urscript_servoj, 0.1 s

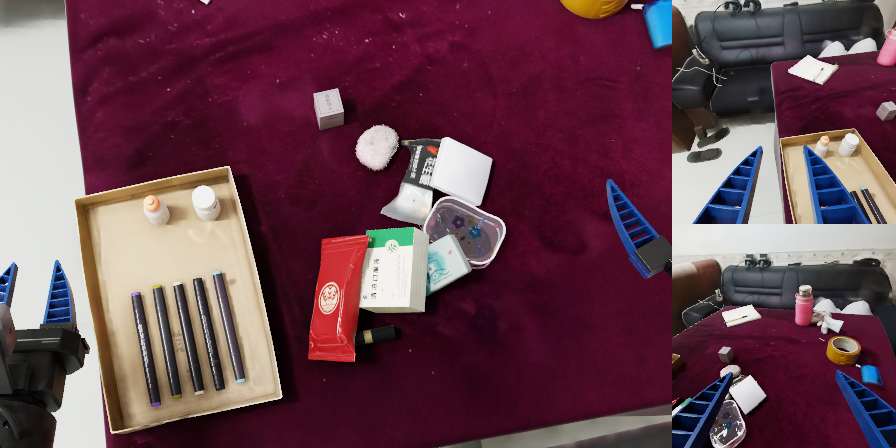R joints 28 -8 -31 -132 97 -51 34, 344 -307 255, 93 28 -24, 29 -96 -3, 102. L joints 33 44 8 -130 -151 -17 -102, 373 339 212, 92 -14 -36, -15 -99 0, 41. Camera 166 64 1010, 24 -5 -97, -20 -98 0
servoj([0.4870, -0.1468, -0.5379, -2.3122, 1.6860, -0.8826, 0.6012]) # right
rq_move(0) # right
servoj([0.5729, 0.7710, 0.1335, -2.2621, -2.6353, -0.3004, -1.7781]) # left
rq_move(154) # left

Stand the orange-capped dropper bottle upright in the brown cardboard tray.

halt
